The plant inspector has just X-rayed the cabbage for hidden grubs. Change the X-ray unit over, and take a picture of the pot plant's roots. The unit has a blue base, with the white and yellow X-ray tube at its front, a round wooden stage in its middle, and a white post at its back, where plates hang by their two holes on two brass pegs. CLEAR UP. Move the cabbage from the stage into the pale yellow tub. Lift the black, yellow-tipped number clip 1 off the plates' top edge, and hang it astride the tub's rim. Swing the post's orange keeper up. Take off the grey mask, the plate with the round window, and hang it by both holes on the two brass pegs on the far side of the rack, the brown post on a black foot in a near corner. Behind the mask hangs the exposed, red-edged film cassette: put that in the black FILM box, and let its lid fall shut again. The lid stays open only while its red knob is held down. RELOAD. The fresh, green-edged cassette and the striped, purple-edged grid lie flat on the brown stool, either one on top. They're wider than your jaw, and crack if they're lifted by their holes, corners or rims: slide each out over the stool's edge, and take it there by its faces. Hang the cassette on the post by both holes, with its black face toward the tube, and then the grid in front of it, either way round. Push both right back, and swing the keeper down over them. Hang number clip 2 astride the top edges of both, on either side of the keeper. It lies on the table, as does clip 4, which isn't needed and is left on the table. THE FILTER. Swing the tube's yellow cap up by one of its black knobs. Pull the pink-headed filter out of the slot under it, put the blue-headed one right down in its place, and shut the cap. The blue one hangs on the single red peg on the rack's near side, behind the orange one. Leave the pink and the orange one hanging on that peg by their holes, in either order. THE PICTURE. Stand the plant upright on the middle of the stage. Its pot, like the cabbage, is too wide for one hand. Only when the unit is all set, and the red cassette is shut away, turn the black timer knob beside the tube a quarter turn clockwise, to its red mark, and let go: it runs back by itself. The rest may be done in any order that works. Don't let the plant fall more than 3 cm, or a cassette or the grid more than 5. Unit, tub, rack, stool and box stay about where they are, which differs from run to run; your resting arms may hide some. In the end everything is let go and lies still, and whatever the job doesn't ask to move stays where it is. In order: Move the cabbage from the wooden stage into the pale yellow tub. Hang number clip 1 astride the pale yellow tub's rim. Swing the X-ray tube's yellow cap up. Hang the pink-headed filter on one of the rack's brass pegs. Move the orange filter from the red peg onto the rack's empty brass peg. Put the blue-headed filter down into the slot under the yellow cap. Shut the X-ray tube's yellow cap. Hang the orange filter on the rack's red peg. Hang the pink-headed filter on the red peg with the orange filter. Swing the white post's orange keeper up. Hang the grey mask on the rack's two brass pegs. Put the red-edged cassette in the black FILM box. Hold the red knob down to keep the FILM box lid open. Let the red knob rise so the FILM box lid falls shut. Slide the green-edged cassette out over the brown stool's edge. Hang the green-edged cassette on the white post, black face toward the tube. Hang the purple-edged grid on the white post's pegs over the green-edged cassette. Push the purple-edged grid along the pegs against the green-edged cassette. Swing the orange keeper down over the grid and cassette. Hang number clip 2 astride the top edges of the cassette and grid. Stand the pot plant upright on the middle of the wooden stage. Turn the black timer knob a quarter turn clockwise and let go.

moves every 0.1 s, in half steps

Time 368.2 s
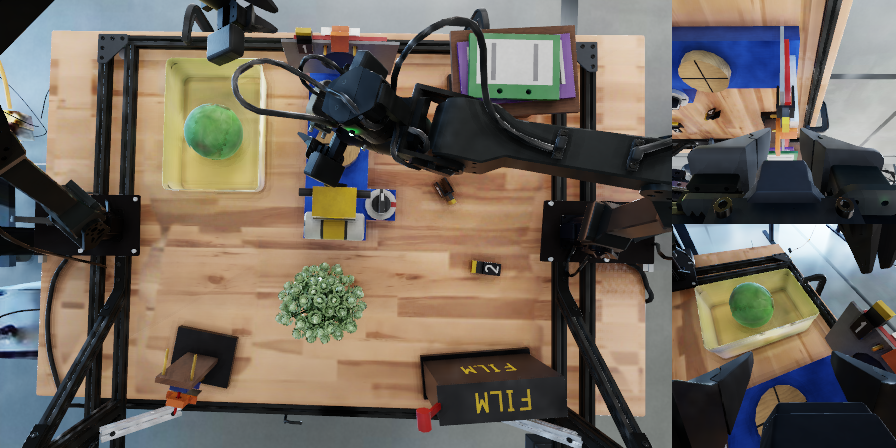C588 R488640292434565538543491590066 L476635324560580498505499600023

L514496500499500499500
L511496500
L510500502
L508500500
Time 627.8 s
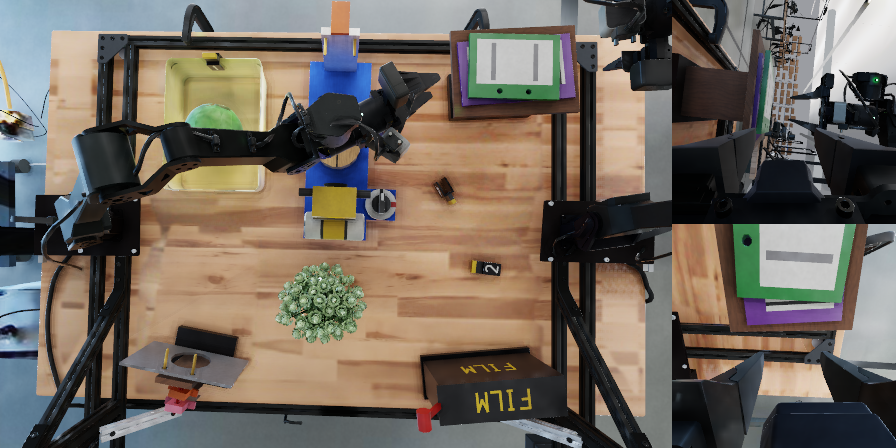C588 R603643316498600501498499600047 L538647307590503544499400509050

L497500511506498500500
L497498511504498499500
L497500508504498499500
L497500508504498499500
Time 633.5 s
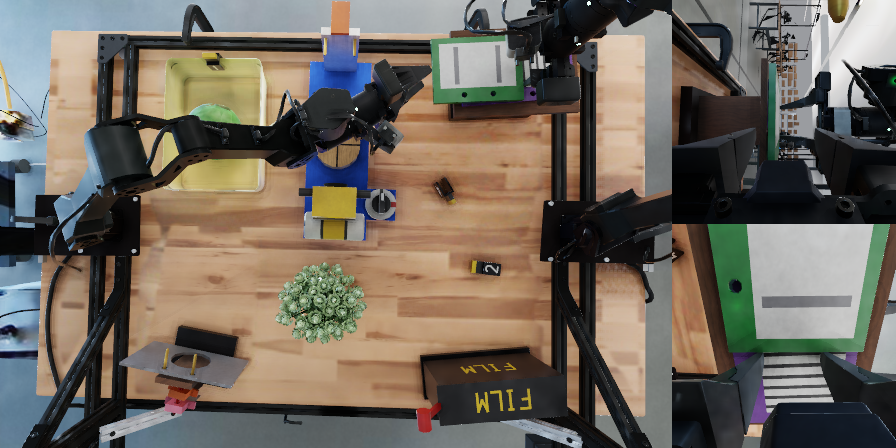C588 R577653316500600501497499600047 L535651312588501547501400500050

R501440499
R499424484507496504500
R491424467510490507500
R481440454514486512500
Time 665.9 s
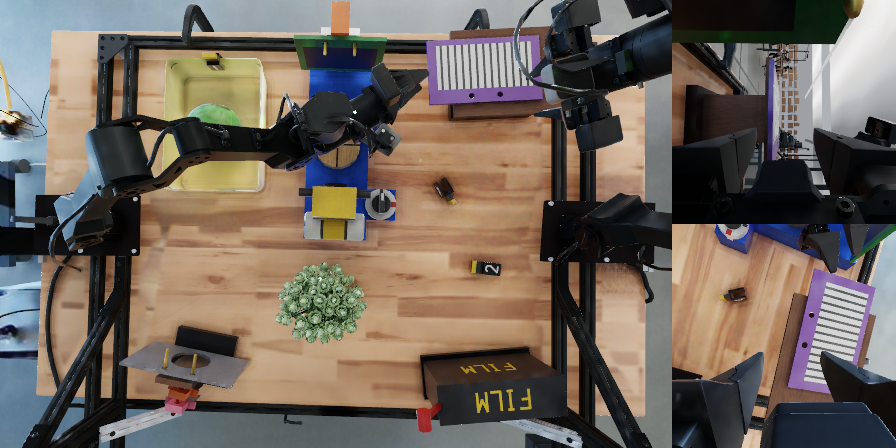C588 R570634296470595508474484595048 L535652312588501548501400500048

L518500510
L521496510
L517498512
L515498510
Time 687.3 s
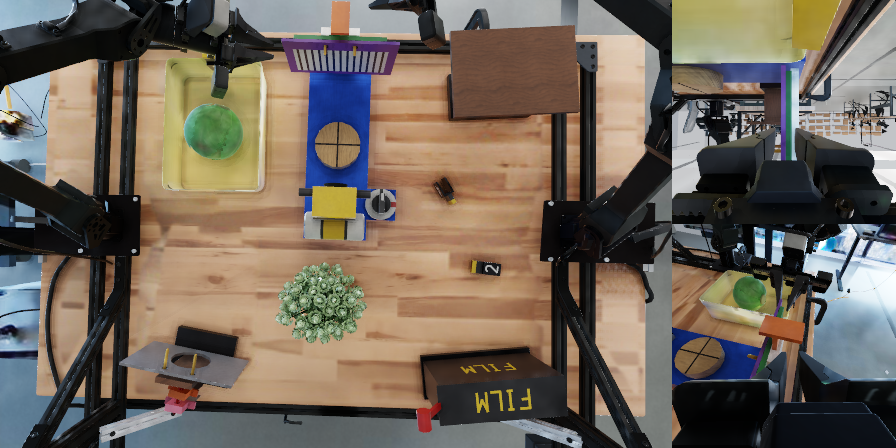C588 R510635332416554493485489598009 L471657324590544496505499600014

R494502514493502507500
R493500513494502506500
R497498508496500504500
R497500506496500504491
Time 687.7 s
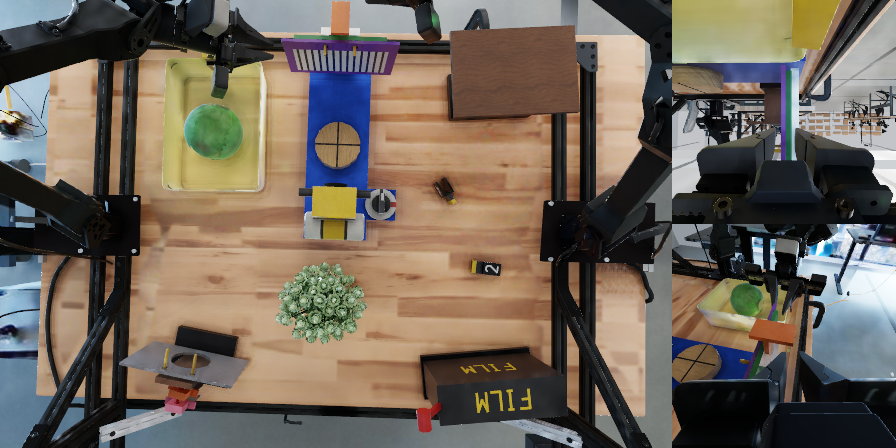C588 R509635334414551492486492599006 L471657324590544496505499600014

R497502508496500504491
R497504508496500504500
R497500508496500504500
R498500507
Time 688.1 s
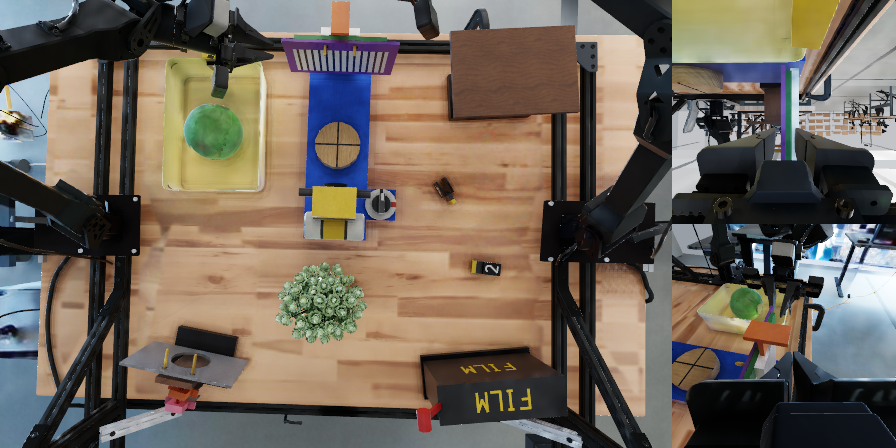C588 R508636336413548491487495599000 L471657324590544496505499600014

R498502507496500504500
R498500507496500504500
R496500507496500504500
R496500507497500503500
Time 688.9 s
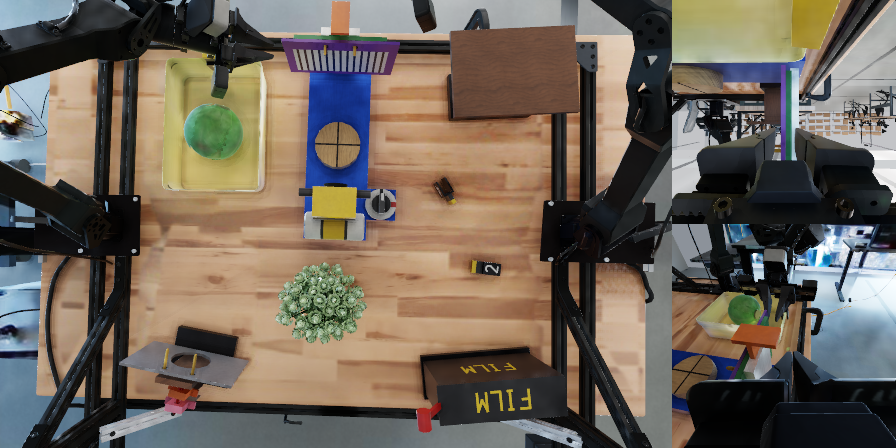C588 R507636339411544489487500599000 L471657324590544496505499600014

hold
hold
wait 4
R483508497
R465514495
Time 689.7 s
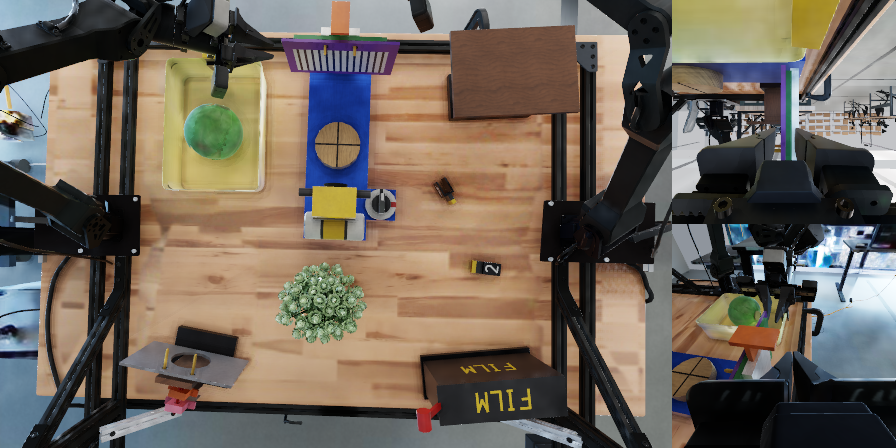C588 R505637338411543488487500599000 L471657324590544496505499600014

R458518493501500501500
R465516495
R476508492
R483502485
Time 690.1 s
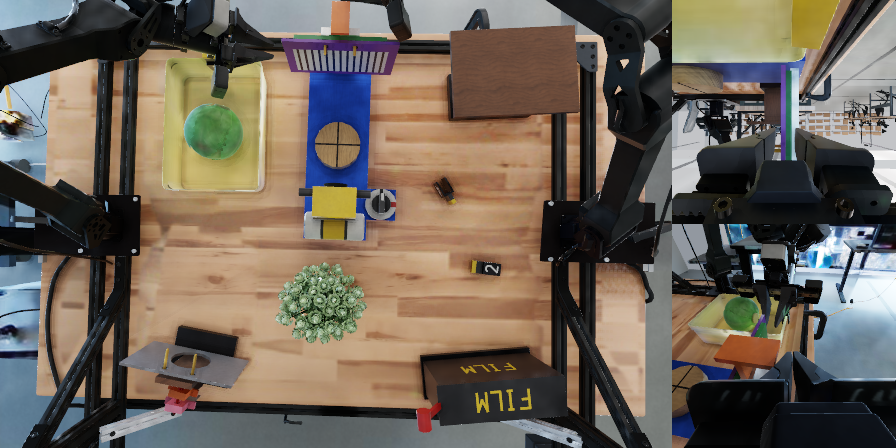C588 R499640337410543489487500599000 L471657324590544496505499600014

R493496481
R498492477
R499488476
R499488476
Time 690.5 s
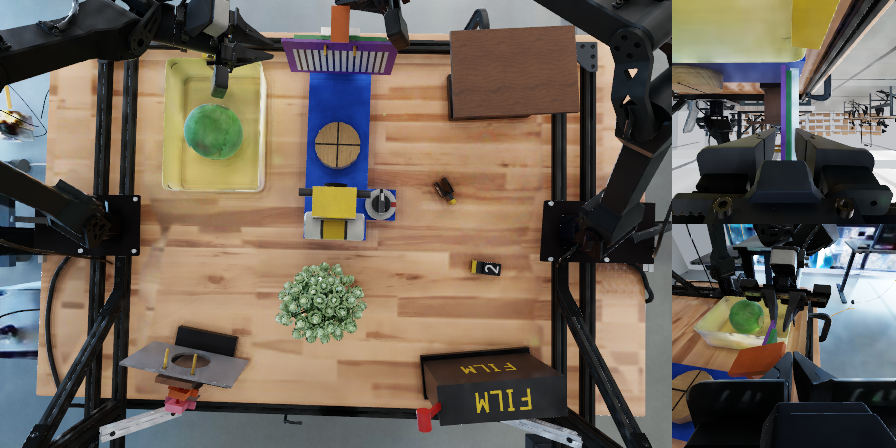C588 R498638332410543489487500599000 L471657324590544496505499600014

R499494473
R499498473
R499502476
R499504479
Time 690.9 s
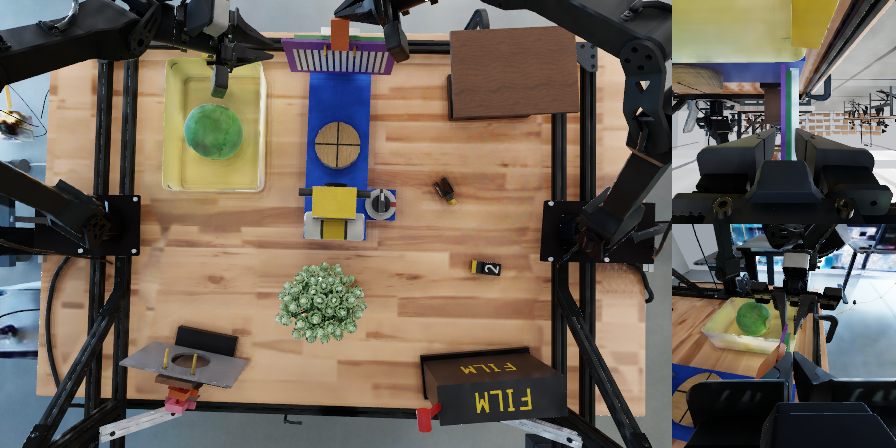C588 R498637327410543489487500599000 L471657324590544496505499600014

R500504483
R500502492
R500504494
R500502494
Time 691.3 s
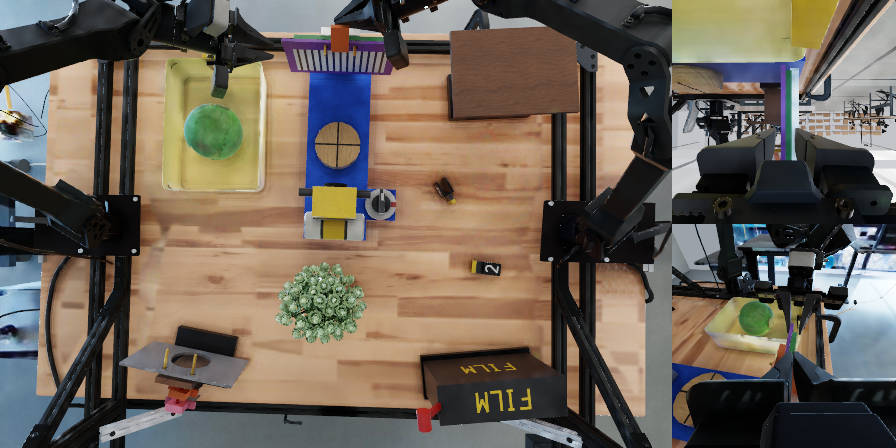C588 R498638325410543489487499599000 L471657324590544496505499600014

R500506489
R500504492
R500506492
R500502494
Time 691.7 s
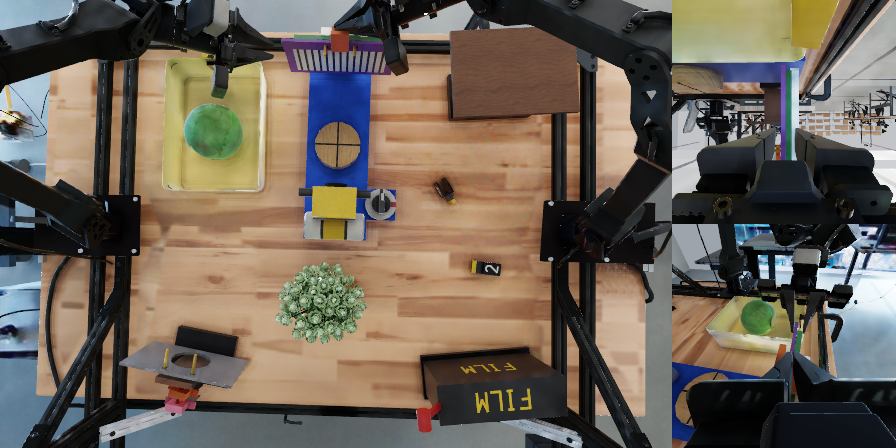C588 R498639324410543489487499599000 L471657324590544496505499600014

hold
hold
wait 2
R524488502
R545474504
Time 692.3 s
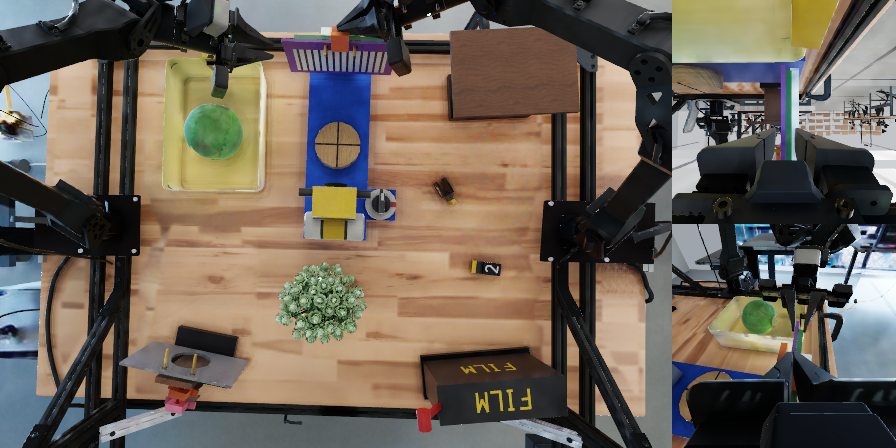C588 R500637324411543489488500599000 L471657324590544496505499600014

R552478494497500489514
R546490481498500477506
R538504461497500467506
R535514453495502463500
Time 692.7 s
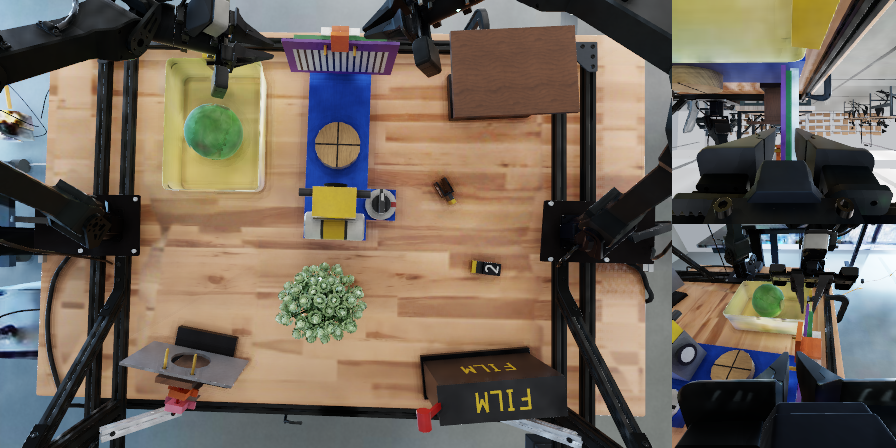C588 R509636319419557487488504599005 L471657324590544496505499600014

R534516443497500462505
R536518439497500462500
R524512461499500476500
R524514461498500477500
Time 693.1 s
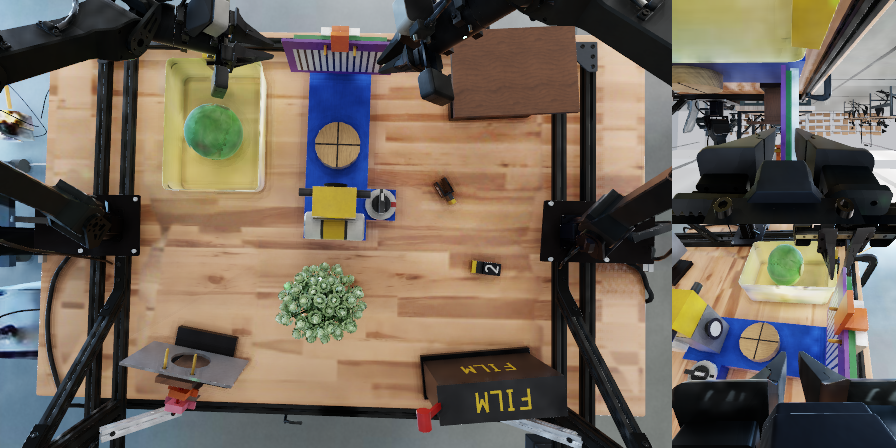C588 R515638308433573486488508599009 L471657324590544496505499600014

R531518451496502473500
R527516455496502476500
R528518454496502476508
R531520448499502473508
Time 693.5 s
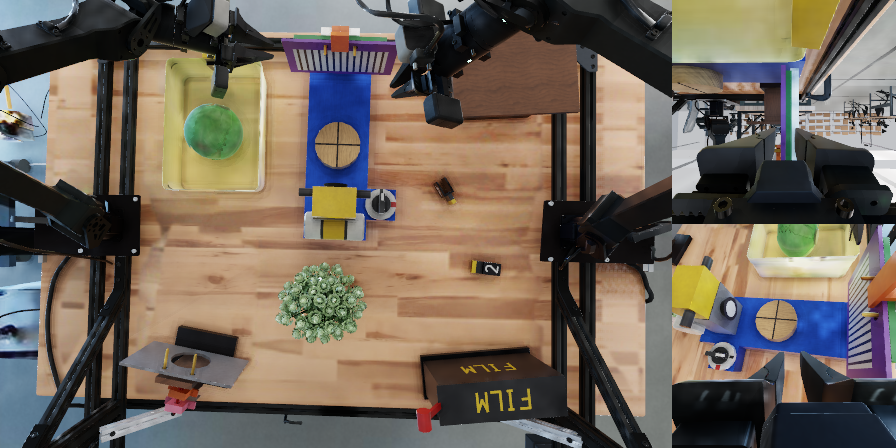C588 R521641299447583485491513599014 L471657324590544496505499600014

R528522451498500474505
R528522451499502476505
R532524447499504473500
R532524447501502475500
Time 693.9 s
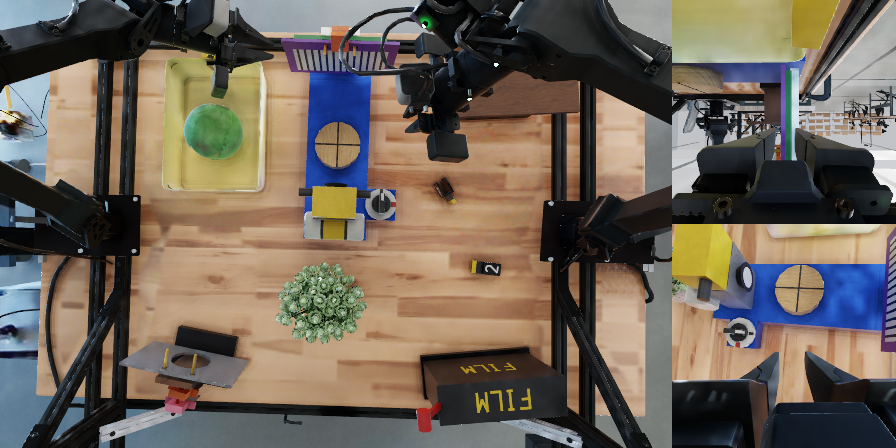C588 R527645288463592485494514599020 L471657324590544496505499600014

R531524448501502475505
R534526446501502475500
R533526444501504475500
R533530444502504476505
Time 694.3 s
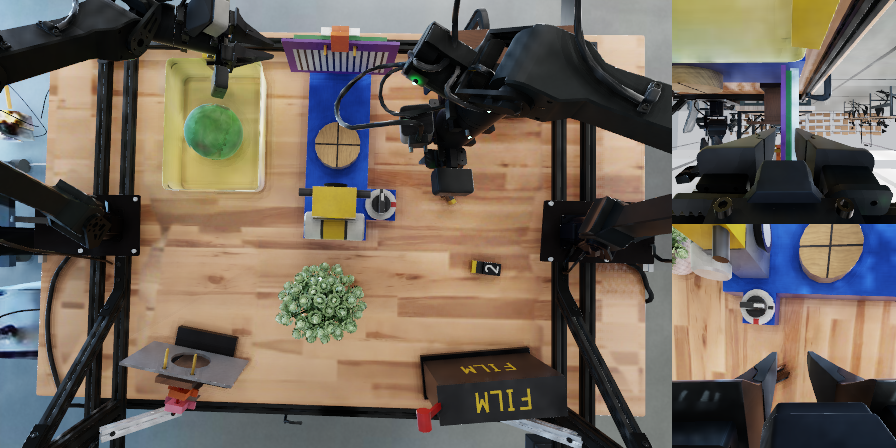C588 R534650277479597486498514599025 L471657324590544496505499600014

R534532443503504475505
R535532441503504475500
R522520465502504484500
R521520464503502486505
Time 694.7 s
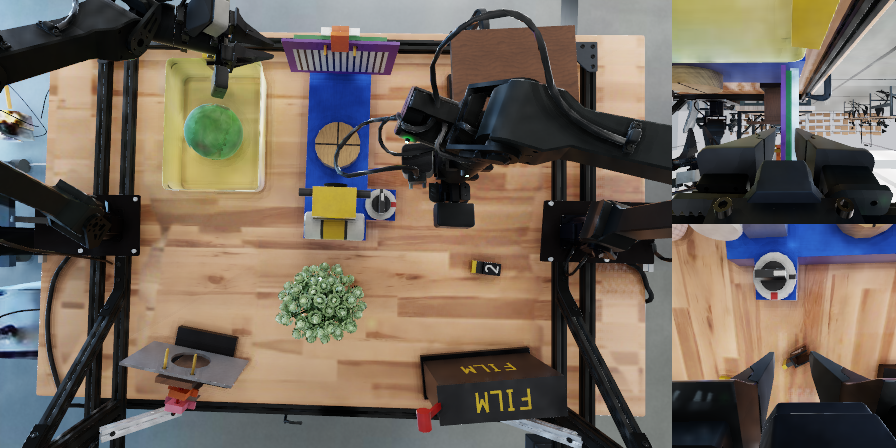C588 R539655267493599488502512599030 L471657324590544496505499600014

R528526454505504482505
R534534443505504476500
R521520464502504484500
R522520462502502484505
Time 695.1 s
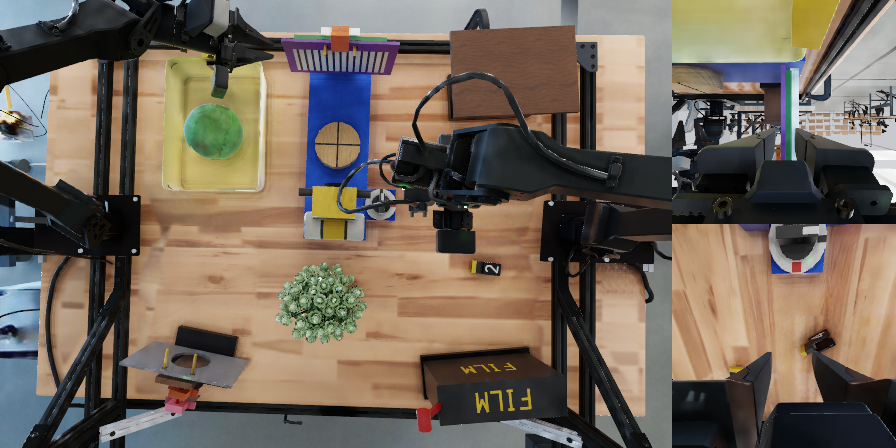C588 R544659258505599491506509599034 L471657324590544496505499600014

R528528451503502483505
R534534440505504479500
R524522464503504486500
R524520464503502486500
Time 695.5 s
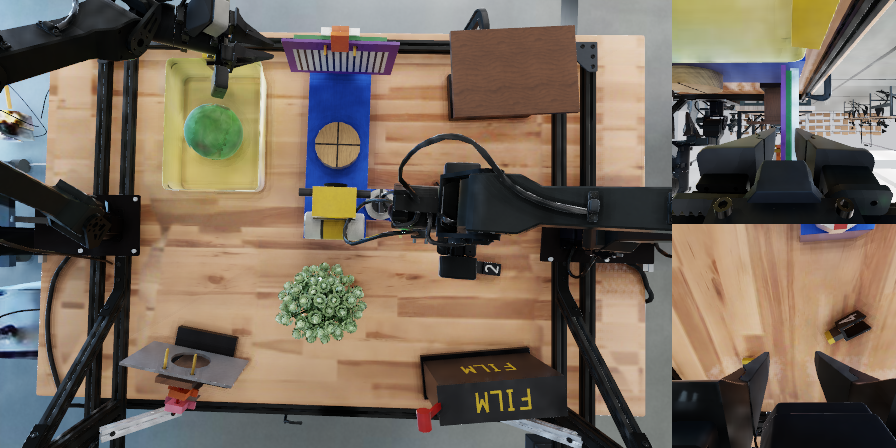C588 R550664249516598493508506599038 L471657324590544496505499600014

R530526453502502482500
R535532441503504477500
R522520462503502486500
R521516469502502487500
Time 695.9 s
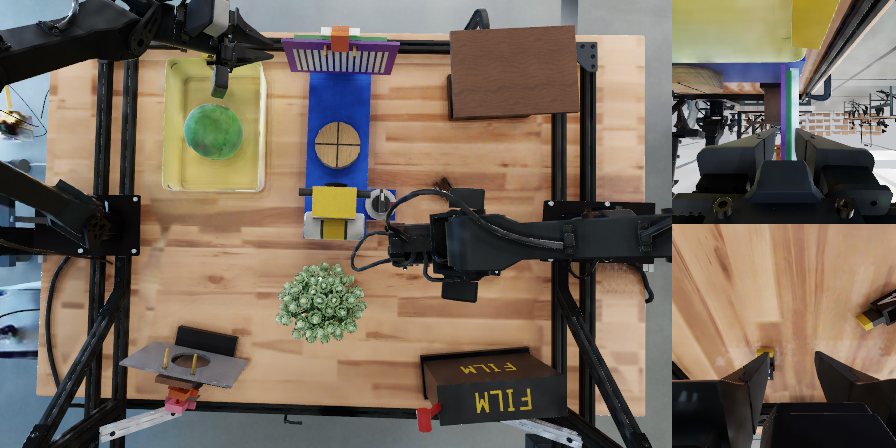C588 R555669240527596495510502599038 L471657324590544496505499600014

R522516468500502489500
R523518467500502486500
R518512475502502490500
R513510479500502492500
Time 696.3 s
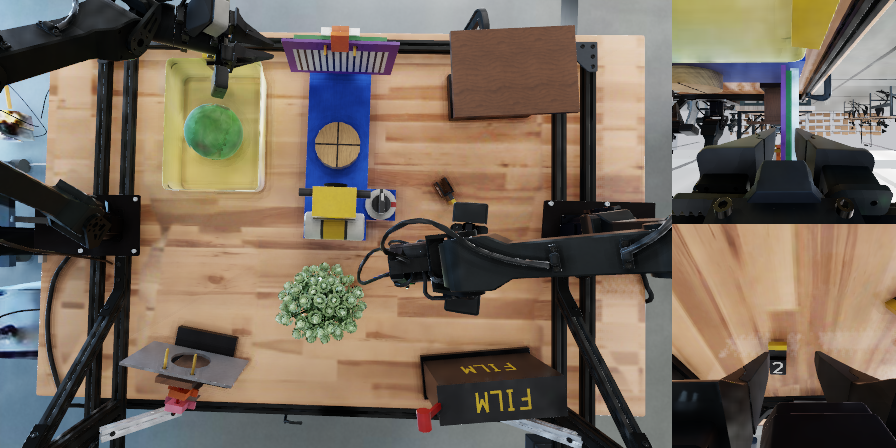C588 R558672235534594495511501599038 L471657324590544496505499600014

R512508483502500493500
R509506486500502494500
R506502492
R506504494500500497500
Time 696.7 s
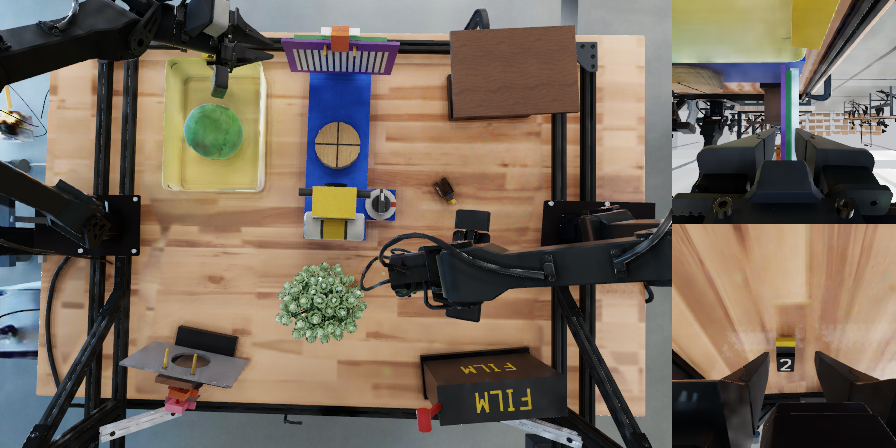C588 R560672232537593495512500599038 L471657324590544496505499600014

R506504494502500496500
R507504493
R506504492500502497500
R506504492500500494500
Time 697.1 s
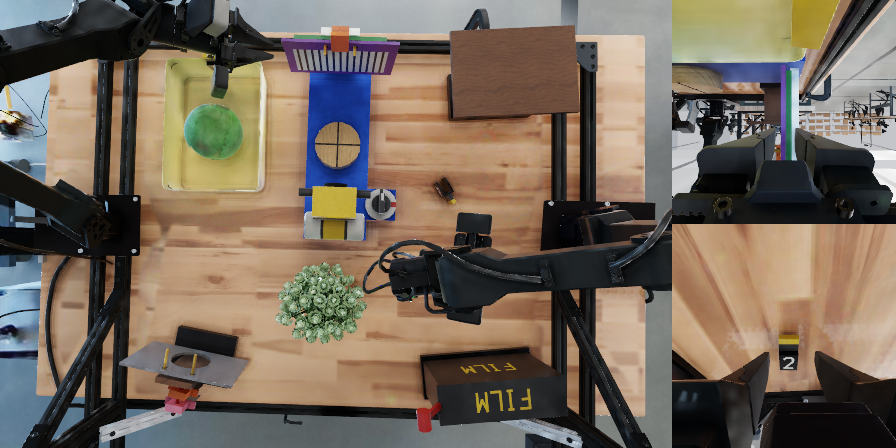C588 R561673231539592496513499599038 L471657324590544496505499600014

R504502493
R503502497
hold
hold
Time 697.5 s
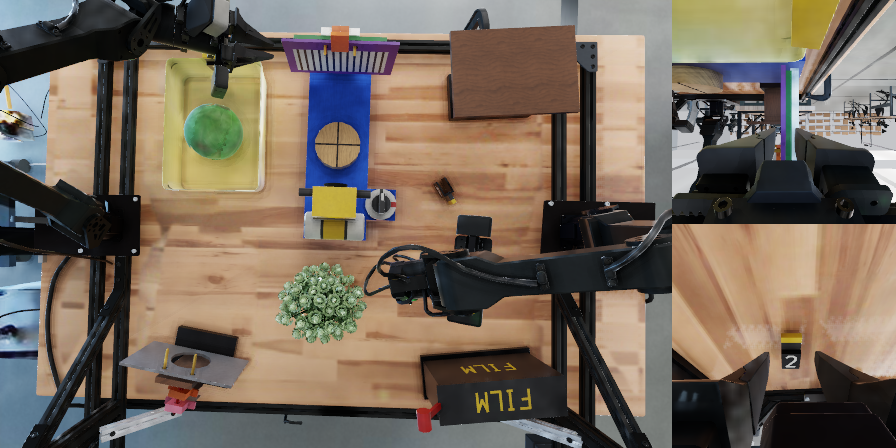C588 R562673230541591496512499599038 L471657324590544496505499600014

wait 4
R508518500
R516532499
R516530499501502499500
R510524499
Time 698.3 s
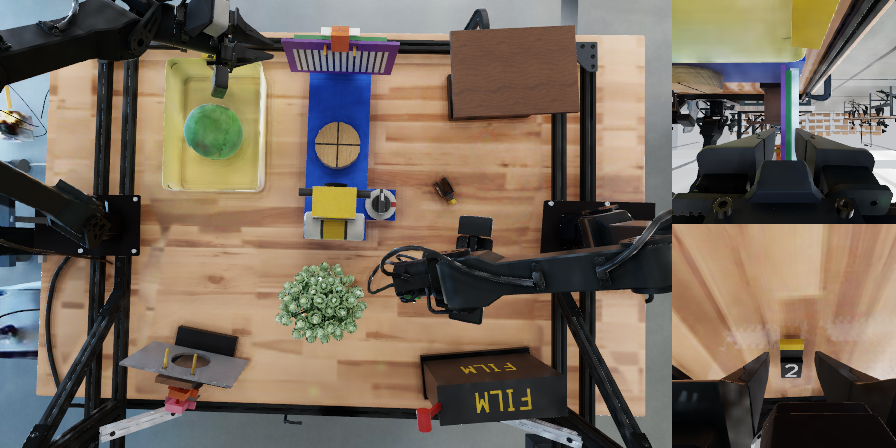C588 R564678230541591496513499599038 L471657324590544496505499600014

R511522500
R510522499
R507512499
R504510499
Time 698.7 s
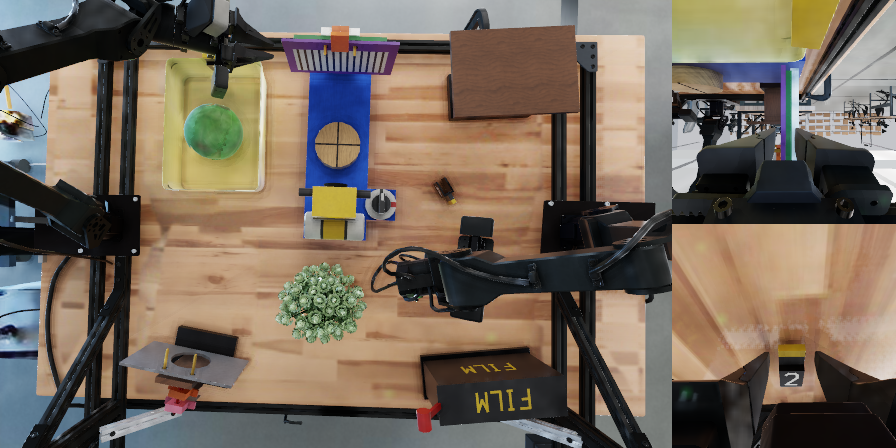C588 R566682230541591496513499599038 L471657324590544496505499600014

R504510499
R506512500
R504510499
R504510499
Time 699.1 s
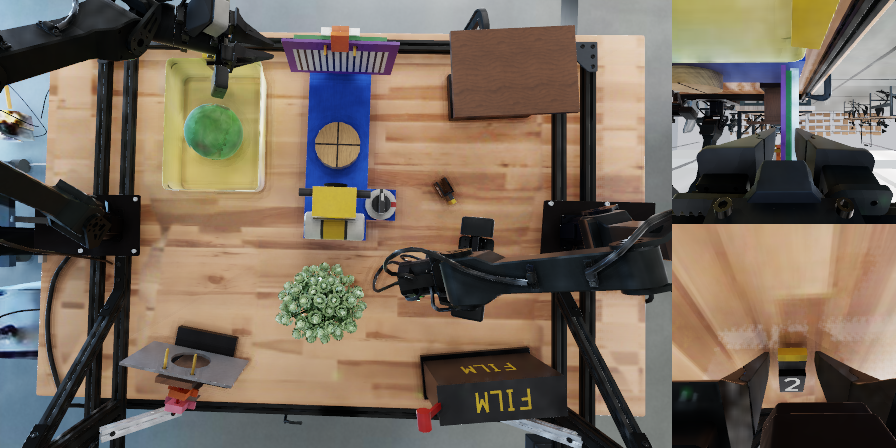C588 R567684230541591496513499599038 L471657324590544496505499600014

R503510500
R503508500
R503502500500500500462
R503500500500500500462
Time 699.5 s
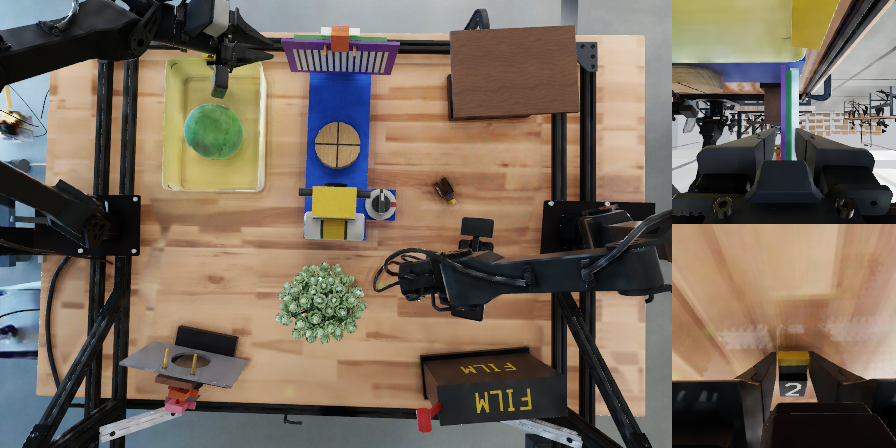C588 R567685230541591496513499599025 L471657324590544496505499600014

R501500501500500500475
R500500500500500500477
R500500500500500500477
R500500500500500500477
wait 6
R493476507504504502490
R486450514507506504490
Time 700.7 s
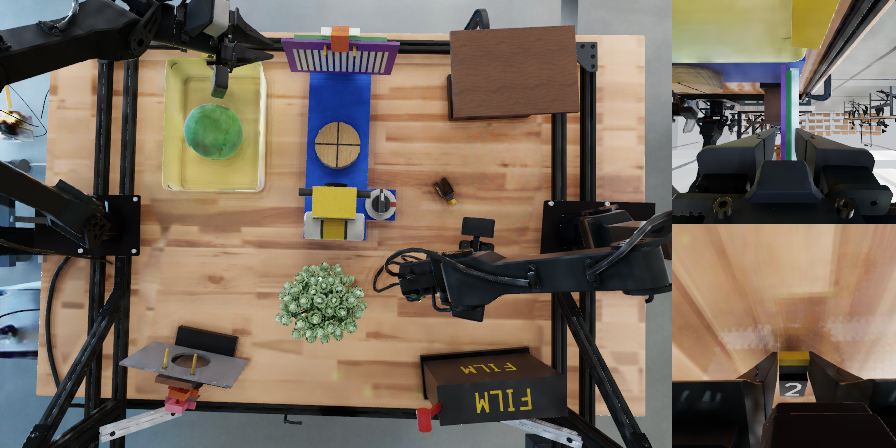C588 R566682230540592496514498599023 L471657324590544496505499600014

R469444532515514513490
R459454547522520518490
R453458555525524520490
R455458557528526521490
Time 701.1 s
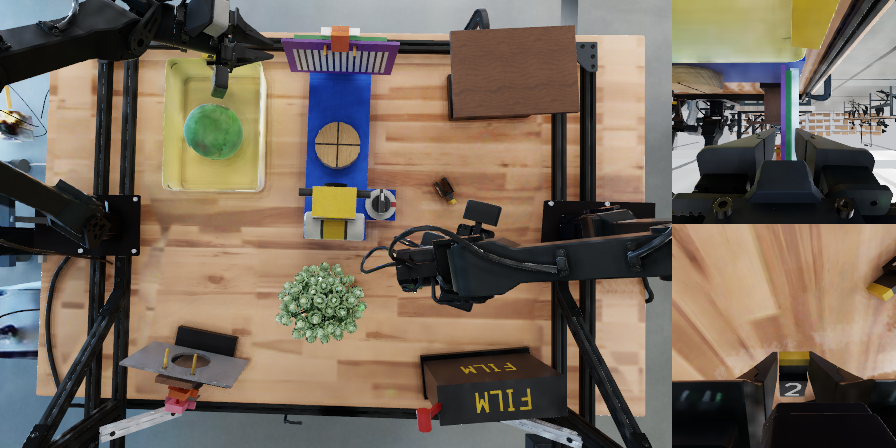C588 R558673239529595505528486595023 L471657324590544496505499600014

R456460555526524519490
R458462554526524519490
R474476536515514513490
R474476536517516515490
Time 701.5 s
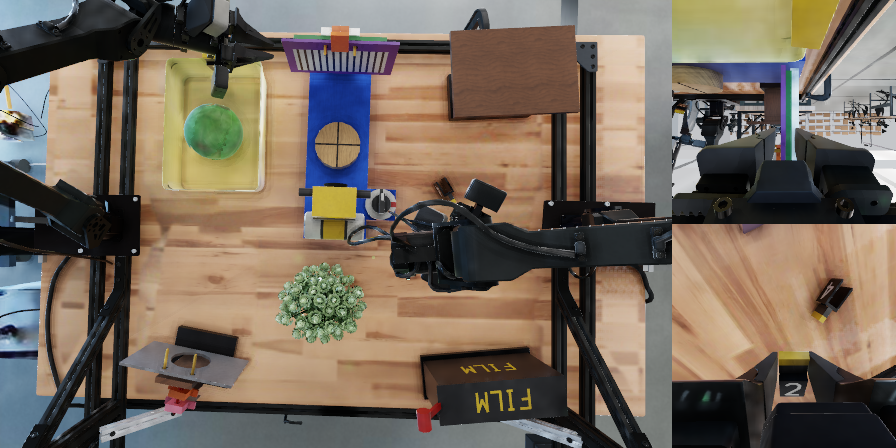C588 R551667248520597517543476587023 L471657324590544496505499600014

R466470543521520516490
R474476536517514512490
R475476538517514512490
R468472544521518516490
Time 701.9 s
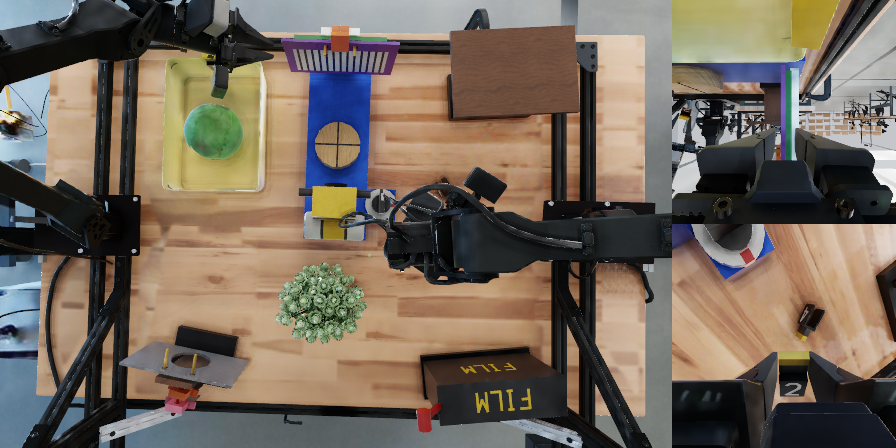C588 R546662255514595527555470578023 L471657324590544496505499600014

R475476535515514513490
R476476536518516513490
R468472544521518516490
R474476536517514512490
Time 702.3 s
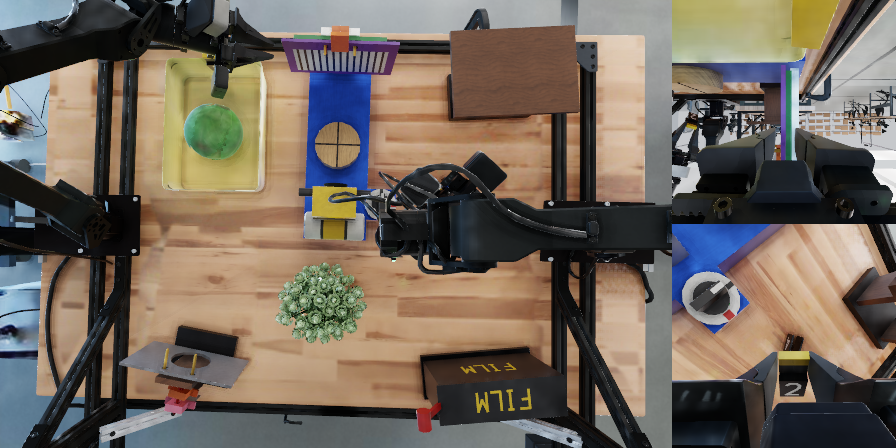C588 R540657264508592538567467567023 L471657324590544496505499600014

R474476536517514512490
R466472546522518518490
R475478535517514515490
R476478536517516515490
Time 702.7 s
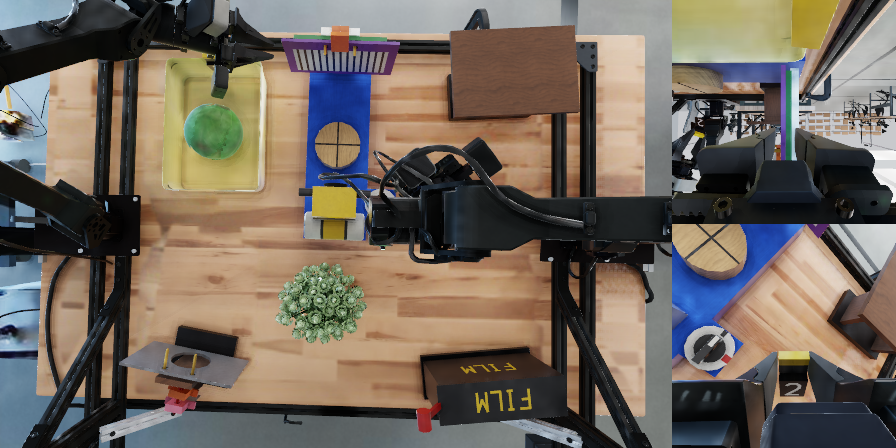C588 R535653271504588548576466556023 L471657324590544496505499600014

R469472546521518516490
R462464556526522522490
R462464556528524523490
R463466554526524525490
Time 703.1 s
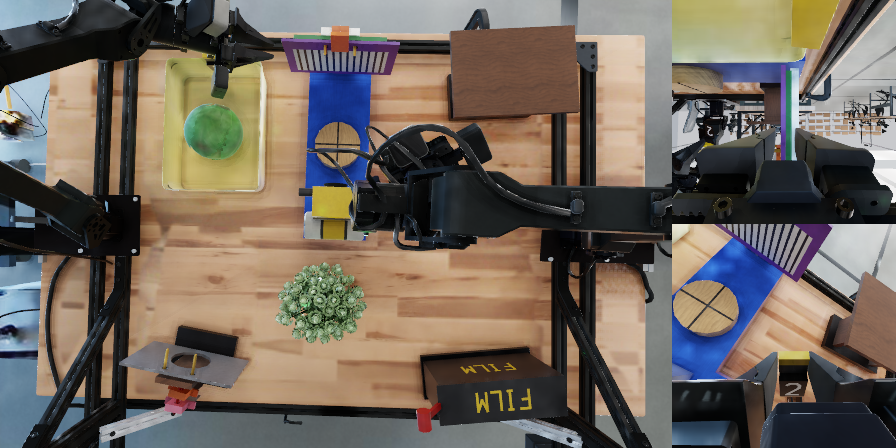C588 R527647281500578562587470538023 L471657324590544496505499600014

R465464556526522525490
R466466554526522522490
R466468554526522522490
R469468552526522525490
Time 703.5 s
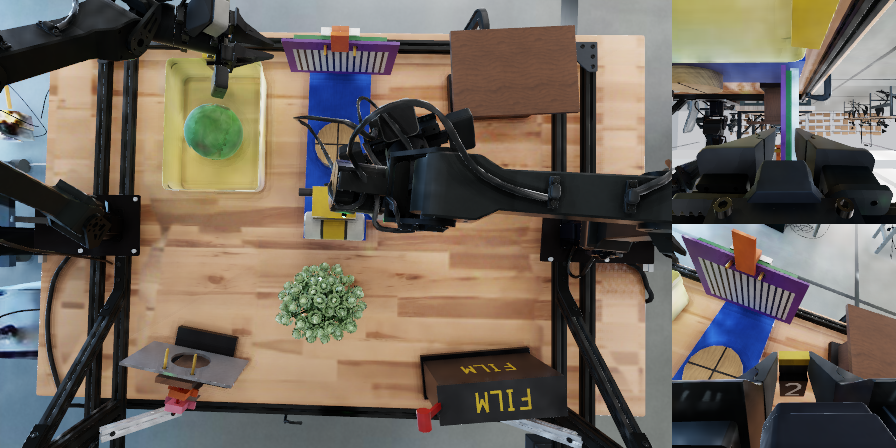C588 R520641292499566575596479520023 L471657324590544496505499600014

R472470549525520523490
R482484531515514513490
R484484526514512512490
R485484528515512513490
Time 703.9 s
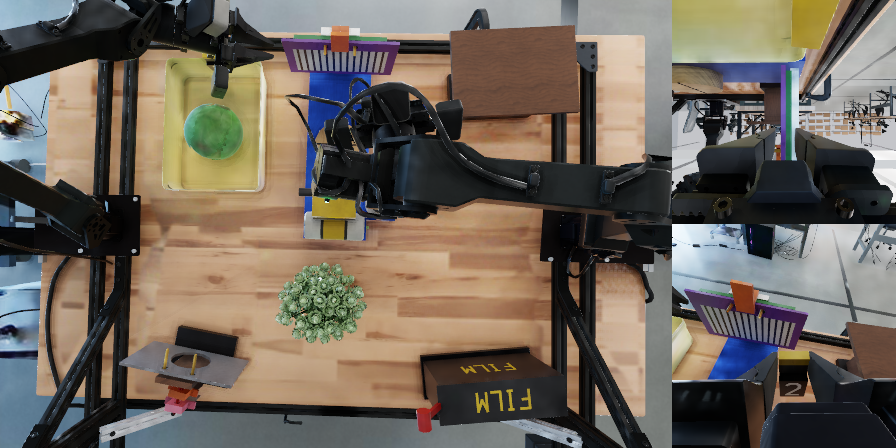C588 R516637299500556583599488508023 L471657324590544496505499600014

R485482528517512515490
R491490517510508507490
R493494513508506506490
R494492514508506506490
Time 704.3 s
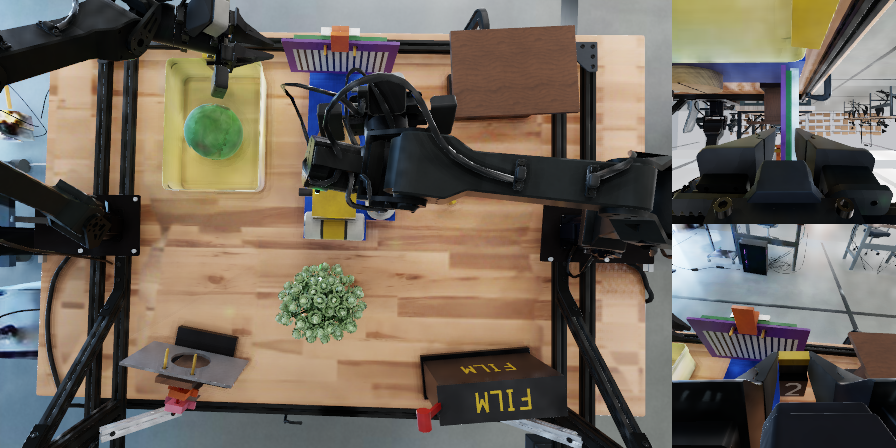C588 R514635303502549587600493502023 L471657324590544496505499600014

R494490517508506509490
R494494511506504506490
R497496508506504503490
R496496507506504503490
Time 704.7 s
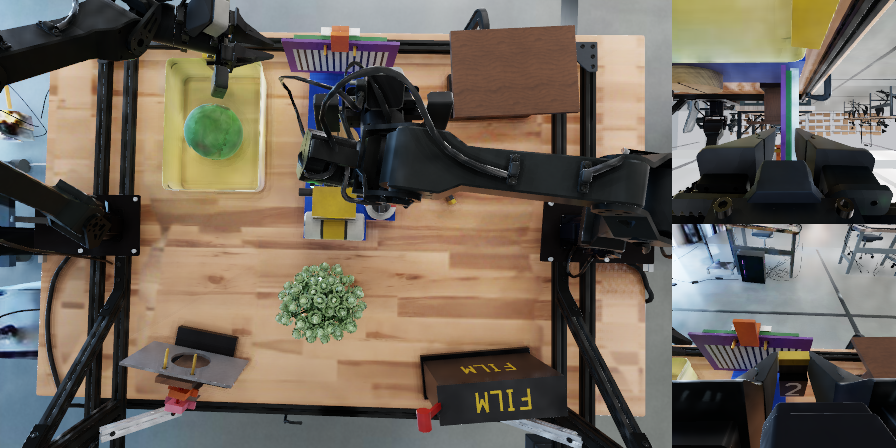C588 R513634305503546589600497498023 L471657324590544496505499600014

R497496508504504504490
R497496508504504504490
R497496508504504504490
R496496507504504504490
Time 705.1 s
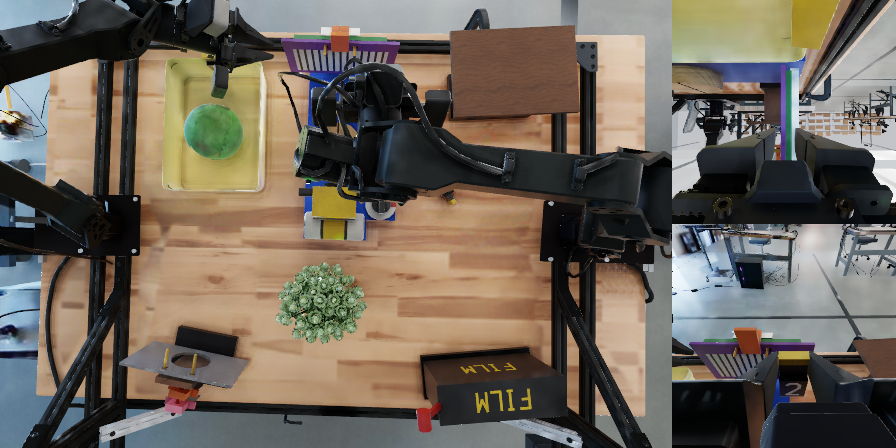C588 R512633307504543590600500496023 L471657324590544496505499600014

R498496504
hold
hold
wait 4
R501500524
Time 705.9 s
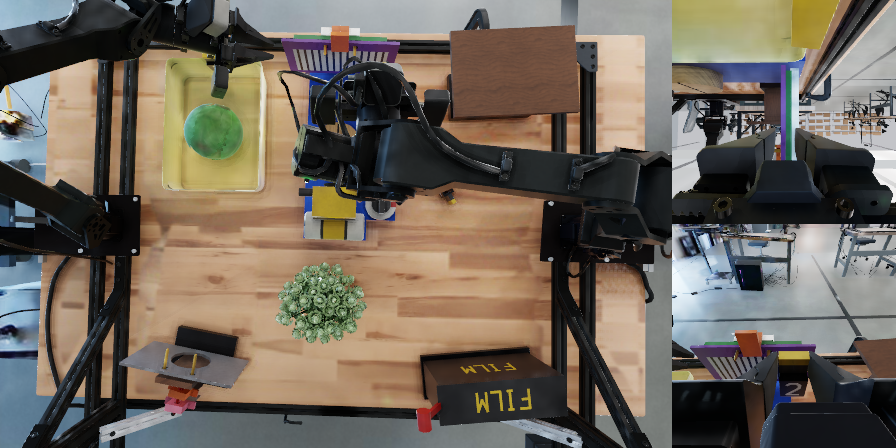C588 R512633307504543590600501495023 L471657324590544496505499600014

R503502550
R503502538
R502502531
R499500531
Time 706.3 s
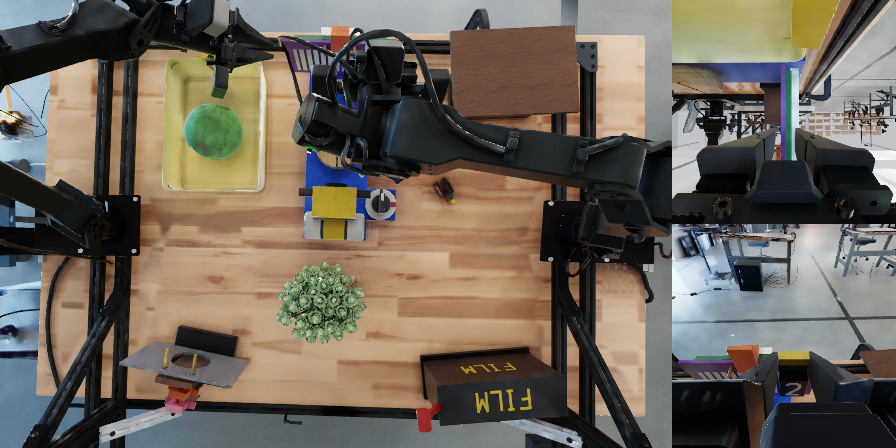C588 R512633315504543590600501495023 L471657324590544496505499600014

R503502535
R502500528
R501502521
R500500517
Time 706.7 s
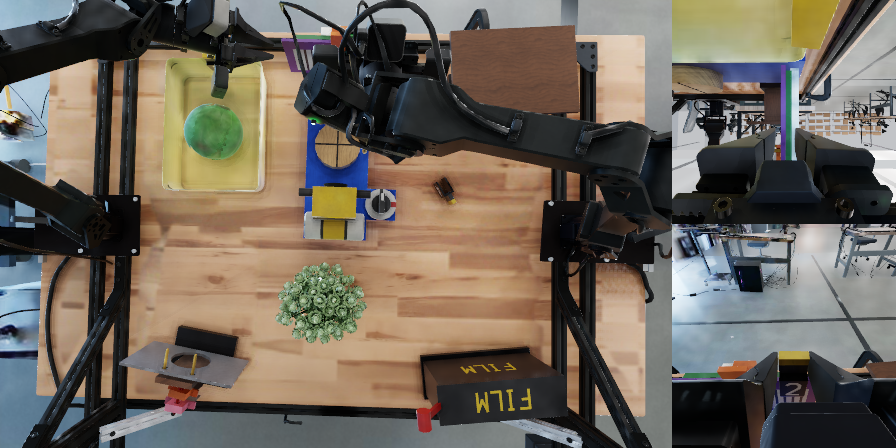C588 R513633321504543590600501495023 L471657324590544496505499600014

R500502511
R500502511
R500502511
R501500510
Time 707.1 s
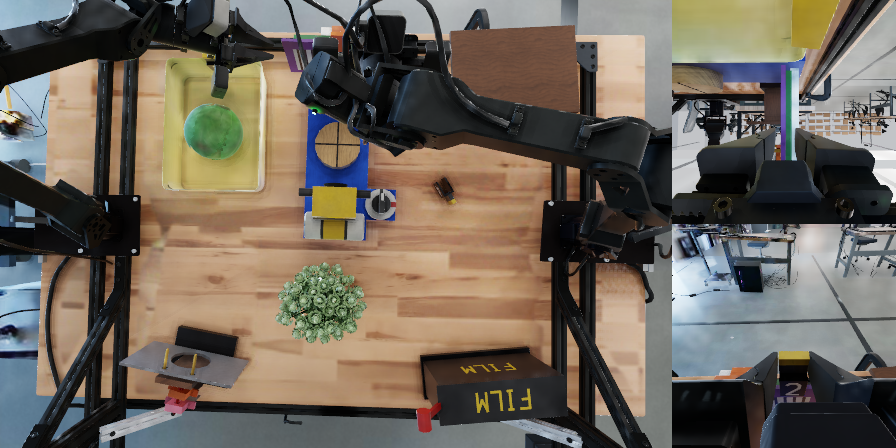C588 R513633323504543590600501495023 L471657324590544496505499600014

R501502510
R500500508
hold
hold
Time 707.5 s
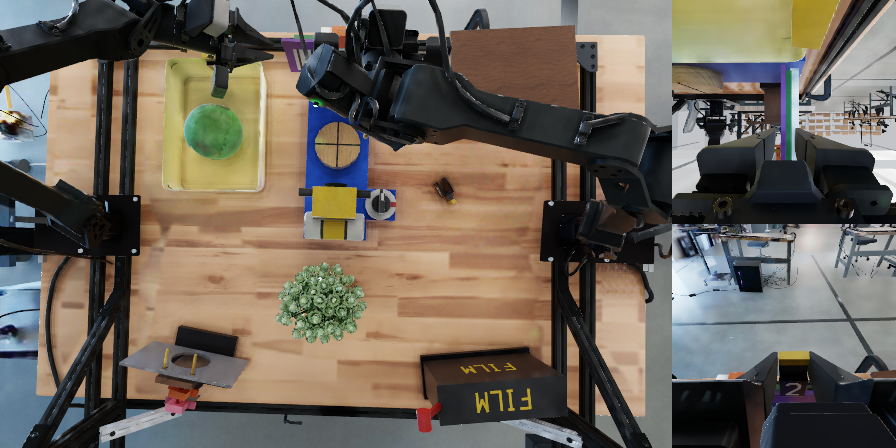C588 R513633325504543590600501495023 L471657324590544496505499600014

hold
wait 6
R500506500501500499490
R499510499
R500520497
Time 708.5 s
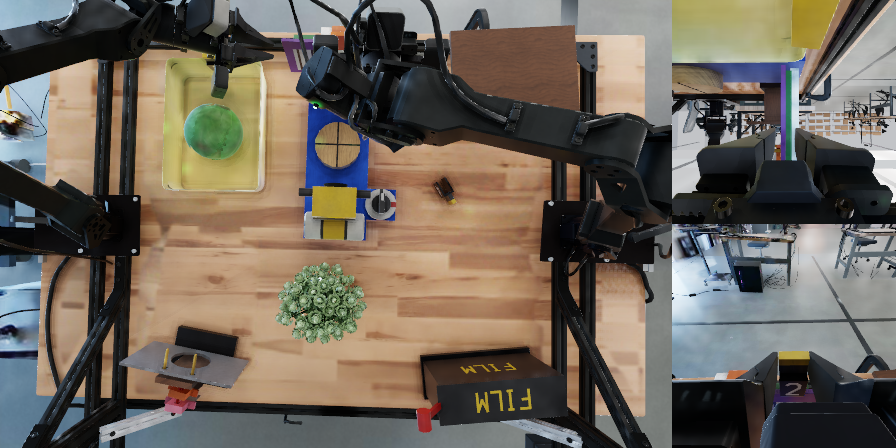C588 R513635325504543590600501495023 L471657324590544496505499600014

R500524497
R500524500
R500520500
R500514500
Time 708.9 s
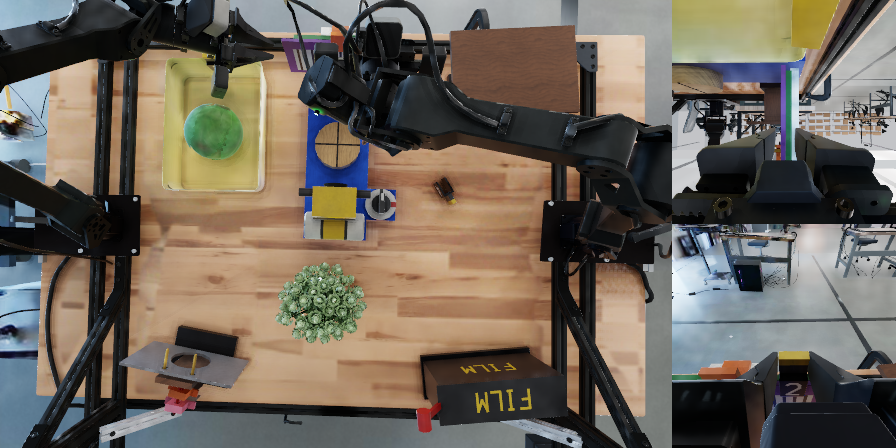C588 R513639324504543590600501495023 L471657324590544496505499600014

R499508499
R500508500
R500510500
R500510500
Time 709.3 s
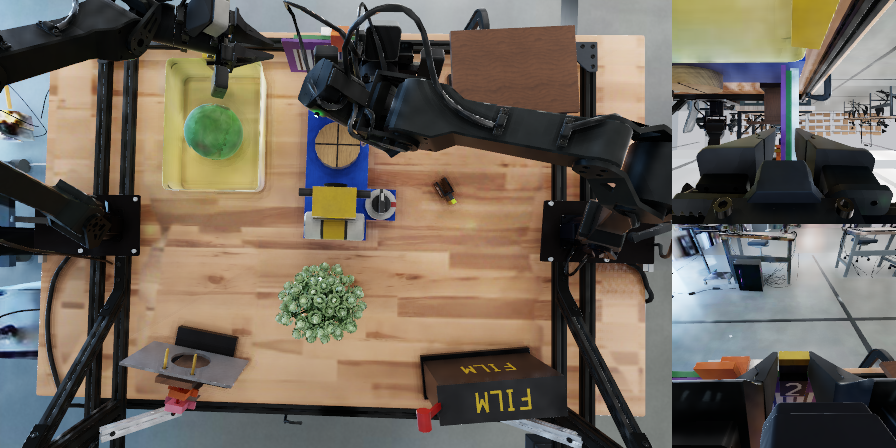C588 R513641324504543590600501495023 L471657324590544496505499600014

R500510500
R500510500
R501506499
hold
